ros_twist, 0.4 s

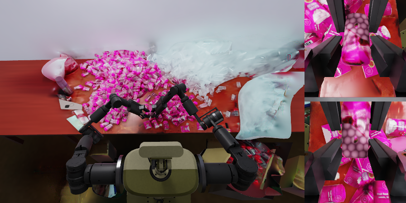R 489 39 102, -2 42 -91, 100 4 0, 34. L 488 78 105, 3 -64 -77, -100 -4 0, 38. Camera -116 18 1269, 53 2 -85, 0 -100 -2

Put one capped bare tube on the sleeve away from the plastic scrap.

right_twist: {linear: {x: 0.000, y: -0.025, z: 0.005}, angular: {x: 0.00, y: -0.01, z: -0.01}}
right_gripper: {position: 0.023}
left_twist: {linear: {x: 0.045, y: 0.050, z: 0.045}, angular: {x: -0.03, y: 0.00, z: 0.22}}
left_gripper: {position: 0.051}
